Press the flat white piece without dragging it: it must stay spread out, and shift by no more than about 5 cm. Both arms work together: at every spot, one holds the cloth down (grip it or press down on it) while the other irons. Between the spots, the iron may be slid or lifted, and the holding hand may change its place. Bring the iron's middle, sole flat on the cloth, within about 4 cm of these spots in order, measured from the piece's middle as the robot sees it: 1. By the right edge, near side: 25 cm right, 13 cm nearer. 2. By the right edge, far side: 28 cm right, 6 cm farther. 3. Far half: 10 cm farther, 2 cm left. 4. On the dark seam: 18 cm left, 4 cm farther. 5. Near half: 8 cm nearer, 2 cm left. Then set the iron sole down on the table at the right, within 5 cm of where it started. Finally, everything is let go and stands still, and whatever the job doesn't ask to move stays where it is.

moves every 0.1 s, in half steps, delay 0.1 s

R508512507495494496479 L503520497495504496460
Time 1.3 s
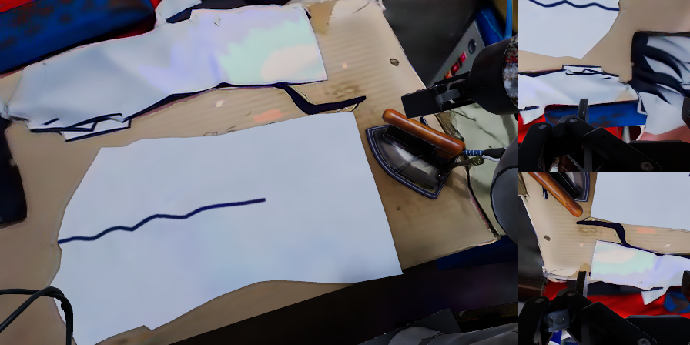C567 R558616327484589543406499466087e595572182 L412612277481586547406498467087e478572140

R517524513490488493479 L506540493490508491460
R533542529486484490481 L511574493486512485460
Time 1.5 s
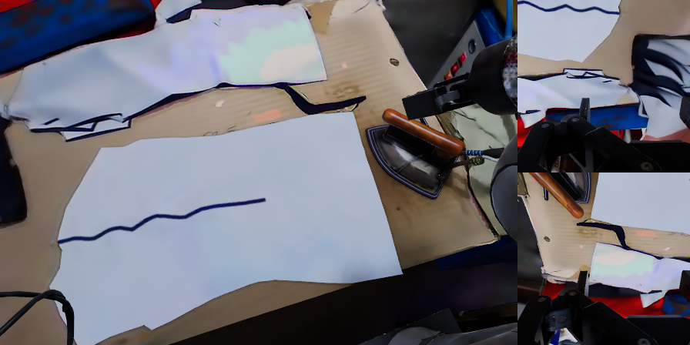C567 R559618327484590541407501463080e595570184 L412614276484588545405499468080e478571140

R542552535484482489491 L514594489486514485460
R551564540483480489500 L517610486484514483460
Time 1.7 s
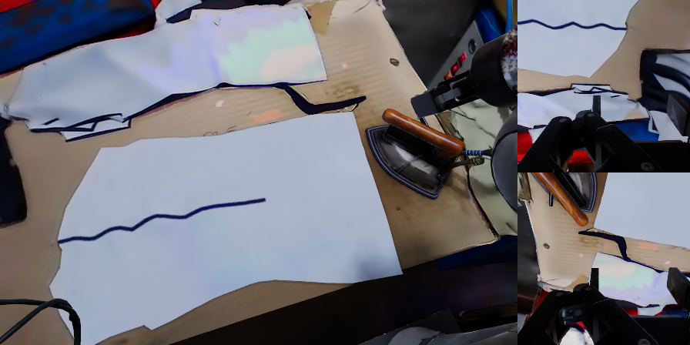C567 R563623330486593535410502457066e594565189 L413623275491591540404502473060e475569141

R551568545481478486500 L517610486482514482460
R553570547482476484500 L516612488480516482460
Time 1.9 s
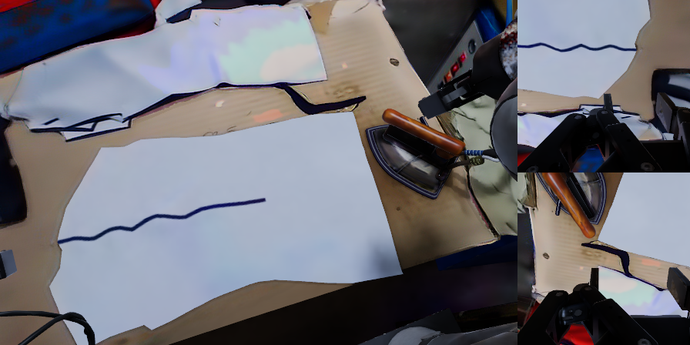C567 R568630334488595527414503450066e594559197 L415635273498594535403507477041e472567143

R555570548480476484500 L515612490480518482463
R555568546479476485500 L514612488481518480473
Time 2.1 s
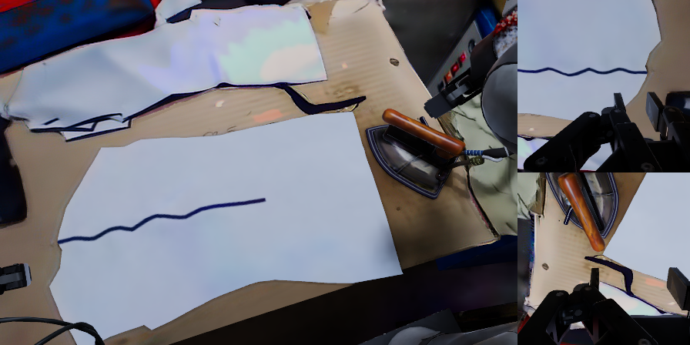C567 R574638339492598519419505442066e593553208 L417647272507596527402512483022e467562148

R555568546479476485500 L514612488481516480482
R549576540481476486500 L514612489480516482492
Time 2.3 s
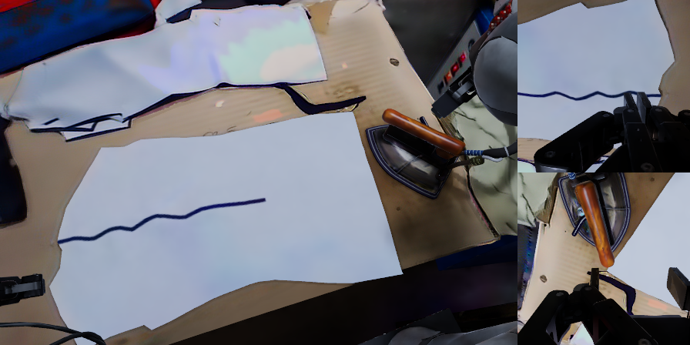C567 R579646343496599511425504434066e591548220 L419659269515597519402518488004e461556156

R545582532481478486500 L515612490480516482500
R532582520483480487500 L514606489484514483500
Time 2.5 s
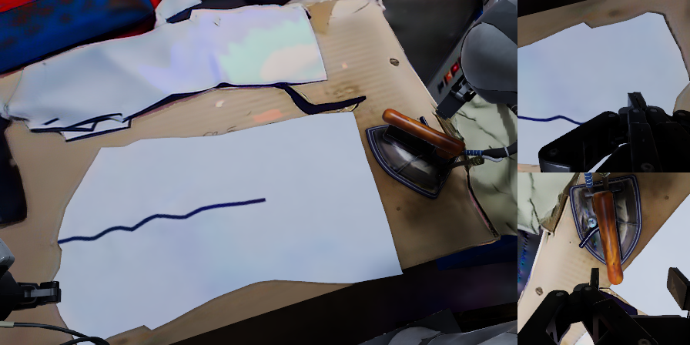C567 R585654347500600503431503428066e588546232 L421671268523597510403524492000e455550167

R522578511485480487500 L511602491486512483500
R512558502488484490500 L509576492488510486500
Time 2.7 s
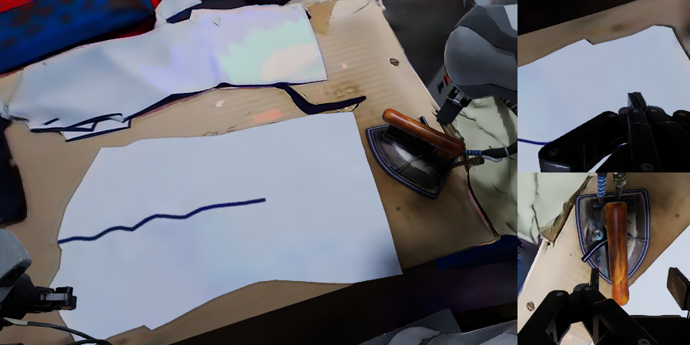C567 R588663348505600497437501422066e585545241 L423682266529596503404529495000e449547180

R509542498488486490500 L505554497489510488500
R504516501493492494500 L501520504493506494500
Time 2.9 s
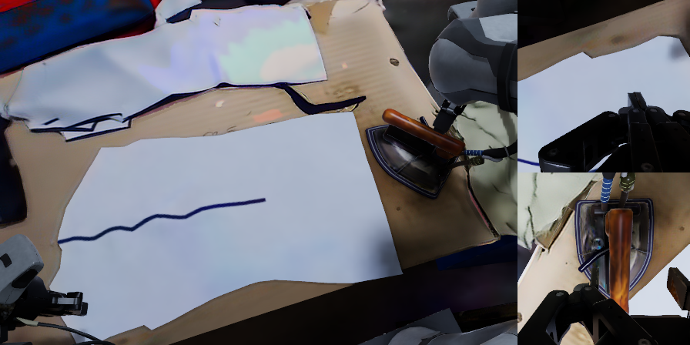C567 R589669348509599493442500419066e582545247 L424690265533594497406533498000e445545192

R501504502 L500506500
hold
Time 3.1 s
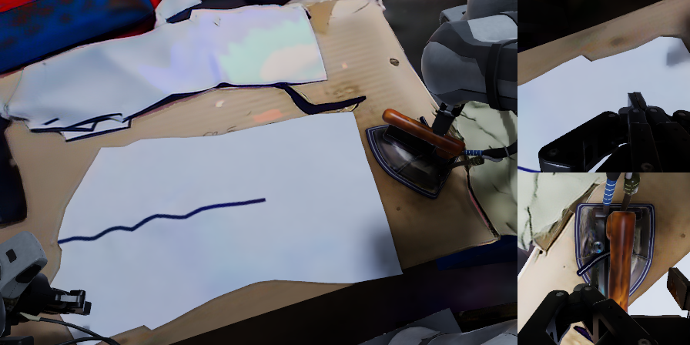C567 R589670348512599491444499417066e581545250 L424692265535594494406535499000e445545198

hold
hold
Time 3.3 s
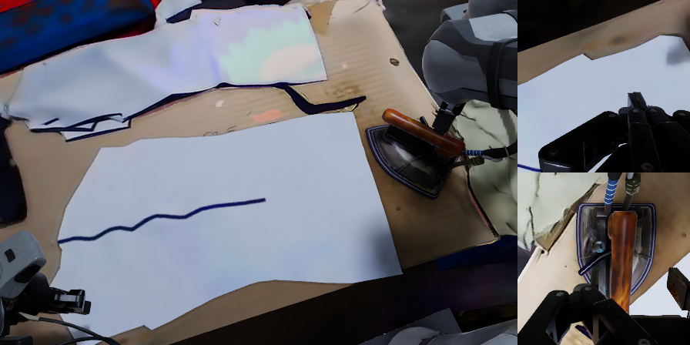C567 R589670349511599492443500418066e581545250 L424692265535593495406535498000e445545197

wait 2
R504520501 L499520502
R506540502 L499540504
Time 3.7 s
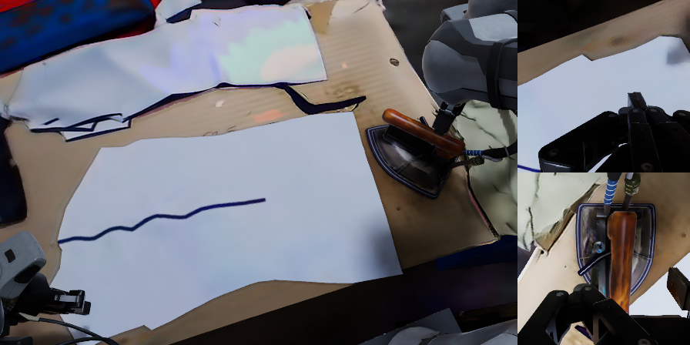C567 R589670348511599491443499418066e581545250 L424692265535593494406535498000e445545198

R509570505 L499564510
R510582503 L498570512
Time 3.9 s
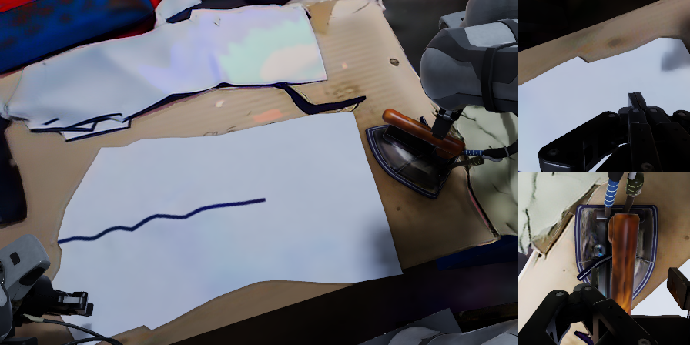C567 R590675348512599491443499418066e580545253 L424697265535593494406535498000e445546205

R510578501 L497560512
R509568498 L498550508
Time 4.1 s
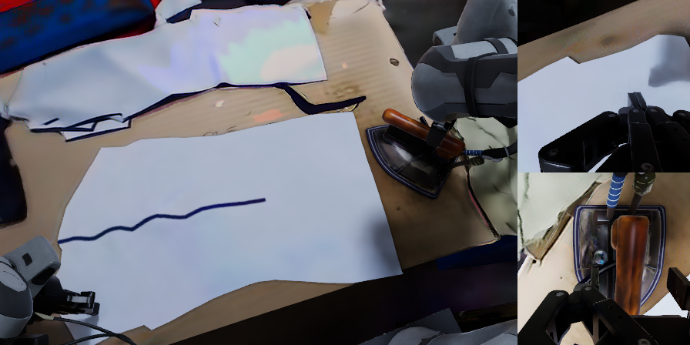C567 R591684348512599491443499418066e578547260 L424704266535593494406535498000e446547216

R504544499 L500532506
R502530501 L499522504
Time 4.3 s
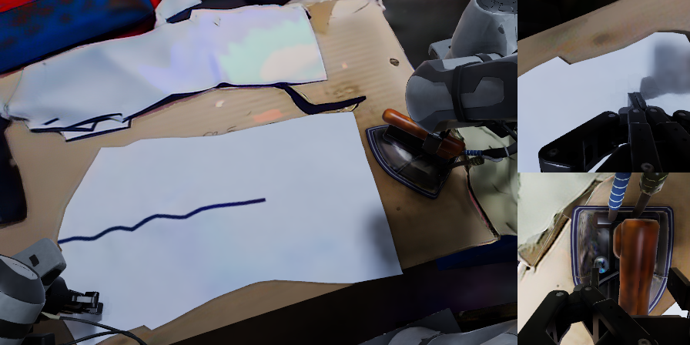C567 R592691348512599491443499418066e576548264 L424709266535593494406535498000e448549224

R499512502 L499510504
R499504502 L499502504
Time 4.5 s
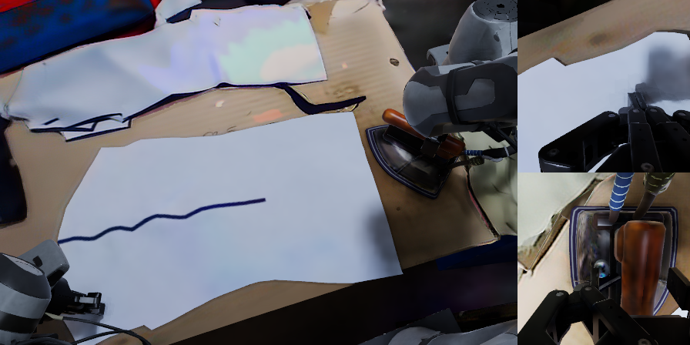C567 R592693348512599491443499418066e575548266 L424711266535593494406535498000e448550227

hold
hold
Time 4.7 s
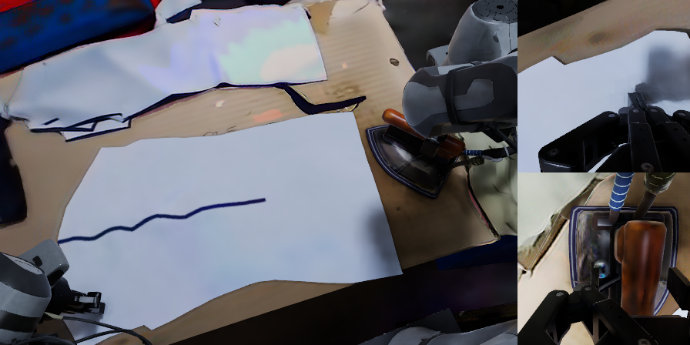C567 R592693348512599491443499418066e575549267 L424711267535593494406535498000e448550227

R499500502501500502460 L500502500
R499500502501500502460 L500504500
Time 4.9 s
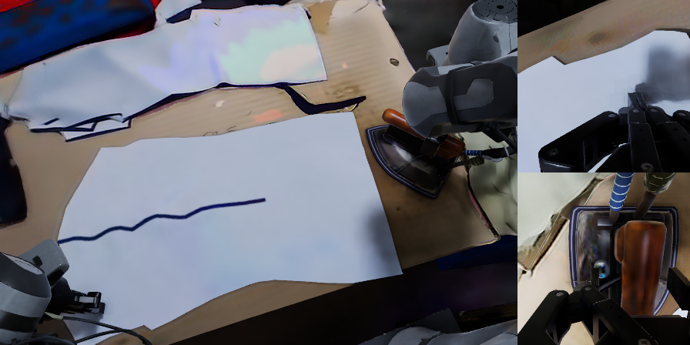C567 R592693348511599491443499418064e575549267 L423711267535593494406535498000e448550227

R500502500500500500460 L500506500
R498502499500500500460 L499506502
